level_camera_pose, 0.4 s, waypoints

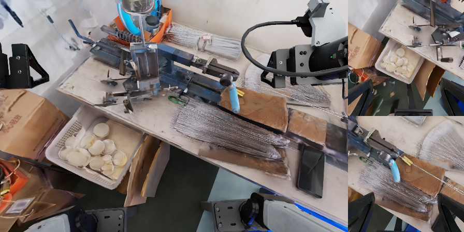R 255 271 242, -3 88 48, 100 -1 9, 90. L -288 246 199, -4 88 47, 100 -1 10, 98. Camera 508, 3 89 45, 100 -3 0
R564568311497588548600499509090 L428562300496588547600499510098

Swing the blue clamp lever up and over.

R554597309508578562597479515057
